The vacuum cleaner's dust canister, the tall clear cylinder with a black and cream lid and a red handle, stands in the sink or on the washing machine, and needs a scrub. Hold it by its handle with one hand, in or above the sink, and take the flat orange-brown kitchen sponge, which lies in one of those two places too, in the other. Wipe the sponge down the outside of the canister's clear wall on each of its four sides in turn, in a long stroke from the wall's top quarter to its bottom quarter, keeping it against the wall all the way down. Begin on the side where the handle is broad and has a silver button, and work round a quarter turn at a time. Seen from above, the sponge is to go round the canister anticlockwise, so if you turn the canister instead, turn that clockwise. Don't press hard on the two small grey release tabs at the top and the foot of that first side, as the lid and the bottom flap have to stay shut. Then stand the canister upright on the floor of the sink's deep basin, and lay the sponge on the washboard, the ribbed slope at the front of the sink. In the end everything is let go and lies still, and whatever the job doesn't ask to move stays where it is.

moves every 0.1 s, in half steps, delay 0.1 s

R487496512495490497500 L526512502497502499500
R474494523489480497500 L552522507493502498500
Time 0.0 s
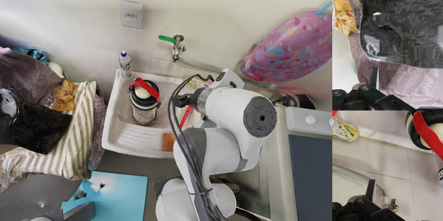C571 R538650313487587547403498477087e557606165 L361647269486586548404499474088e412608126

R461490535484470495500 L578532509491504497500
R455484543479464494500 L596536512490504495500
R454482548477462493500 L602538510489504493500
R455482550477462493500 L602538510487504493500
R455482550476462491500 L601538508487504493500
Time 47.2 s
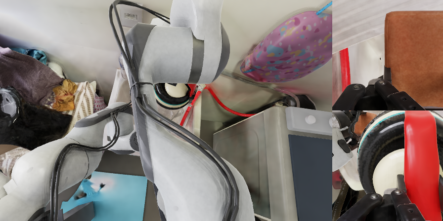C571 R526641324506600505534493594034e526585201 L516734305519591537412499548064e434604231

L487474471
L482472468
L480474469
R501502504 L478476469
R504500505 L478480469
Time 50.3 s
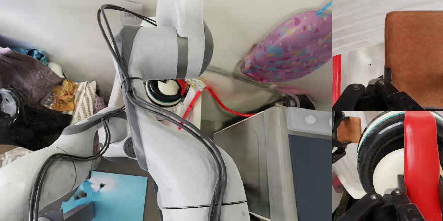C571 R517648330507600503538494592034e528583208 L507731299513593533407500536064e429598226

R447556565490522501490 L439508473474478510490
R456562560490522501490 L439506471474478510490
R470574545492518500490 L439502471474478510490
R478582532492512502490 L438500469473478508490
R487586519494508502490 L439500466473478508490
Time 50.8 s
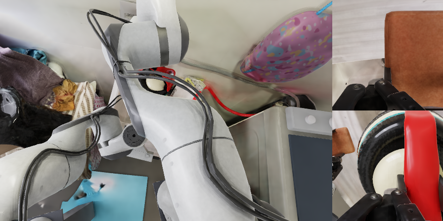C571 R509661339506600499546498589034e531581222 L497735297504598521402500521064e426597228

R496592508496508501490 L441500466471478507490
R499594498497506499490 L443502465470478505490
R502596493497506497490 L446504467472478504490
R501596491497506497490 L449510472471478503490
R501598491497506499490 L456518474471478503490
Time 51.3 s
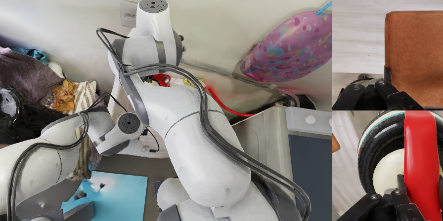C571 R508679341505600498547499588034e533581230 L487737295499600507400498504064e423597230

R501598491497506499490 L469528480471478501490
R501598491497506499490 L481538487470480499490
R501594491497506499490 L498544492470480497490
R500584492497506499490 L510544499471482494490
R500570492497506499490 L518538503473486494490
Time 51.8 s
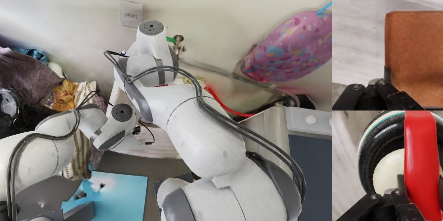C571 R509697341505600498547499588034e535581237 L480743294497600494401497488064e422600234

R500556492497506499490 L522536504479492494490
R500544492497506499490 L522532504484498495490
R499536490499506498490 L521528502488500495490
R499528490499506498490 L521522500490502495490
R498524488499506498490 L518518498491502497490
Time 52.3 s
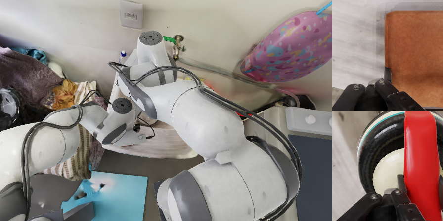C571 R509706342505600498547499588034e538582243 L481750296498599488401497484064e423605240

R498520488497506499490 L516516497492502496490
R498518488497506499490 L514516498492504496490
R498516488497506499490 L513516496492504496490
R500514487 L514514498494504495490
R500512487 L512512498494504495490
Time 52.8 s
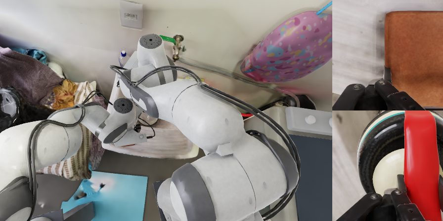C571 R508709342505600498547499588034e539583245 L482753296498599487401496484064e423607242

R500508487 L512508498494504495490
R500504487 L512508498494504495490
R502502487 L512506498494504495490
R502500487 L512506498494504495490
R502500487 L512506498494504495490
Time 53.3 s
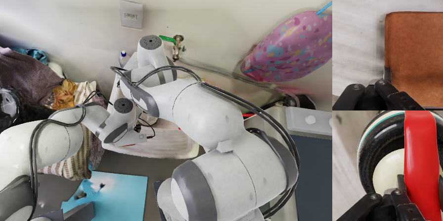C571 R508710342505600498548500588034e539583246 L482753296498599487401496484064e424608242

R502500487 L512506498494504495490
R502500487 L511506496494502495490
R502500487 L509504495
R503500489 L505502494
R503500489 L505500494
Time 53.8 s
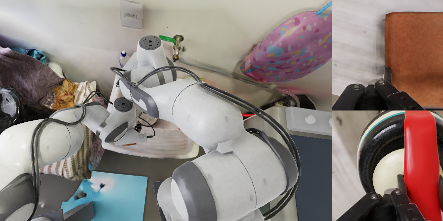C571 R508710341505600498550499587034e539583246 L483754296500599485401498485064e424609243

R503500491 L503500495
R502500493 L503500495
R503500495 L501498496
L499498496
L499498496
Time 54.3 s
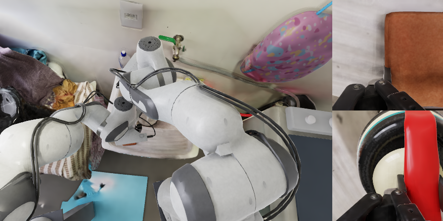C571 R509710340506600498550499587034e539583245 L483754296501599484401498485064e424609244

L497498497
hold
L497500499
L496500499
L496500499
L497500499
L497498499
hold
R496500501500498500540 L497498499501500502524
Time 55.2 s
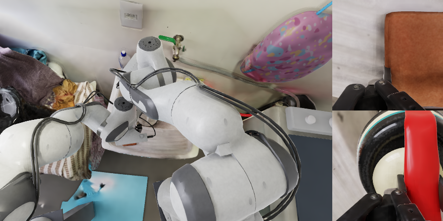C571 R509710340506600497550499587034e539582245 L483754296501599484401498485064e424609244

R496500501500498500540 L497498499503500501524
R496500501500498500540 L497498499503500501524
R497504499498498501540 L498498501503500501517
R497510497498500501535 L499496503503500501508
R496512495499500503525 L499496504
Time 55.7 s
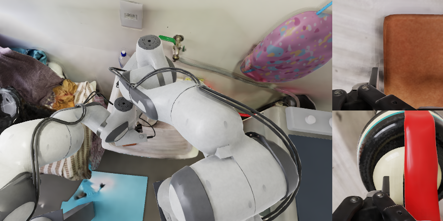C571 R509708340507600498549499587071e538582244 L483755295500599484401498485088e424609244

R495512497499500503516 L499496504
R495512497499500503507 L499496504
R495512497 L499496504
R496510499 L497496505
R496506501 L498496507
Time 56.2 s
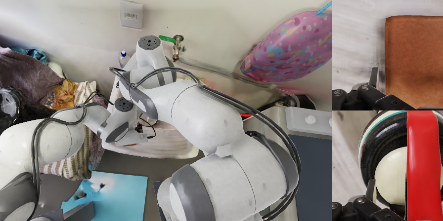C571 R509709340506600497549500587087e539582245 L484755295500599484401498485088e424609243

R497502503 L497498505
R497500503 L497500505
R499500504
R499500504
R498454501 L492458488
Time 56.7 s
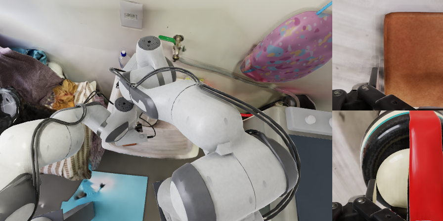C571 R508710340506600497549500587087e538582244 L483754296500599485401497485088e423607242

R496408499 L483414474
R496366487 L461386443
R499338471 L443372411
R505372469500498494500 L447402416
R508416472500498494500 L459438435
